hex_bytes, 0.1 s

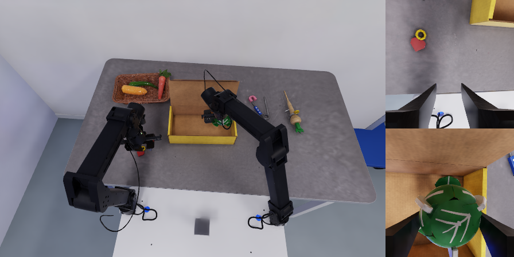R 154 863 561, 21 92 34, 97 -22 -1, 78. L -175 818 377, 19 98 -1, 98 -19 4, 35. Camera 957, 1 86 50, 100 -2 0

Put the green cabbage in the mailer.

7F87FA8517F97F98073AE800800800800800800959
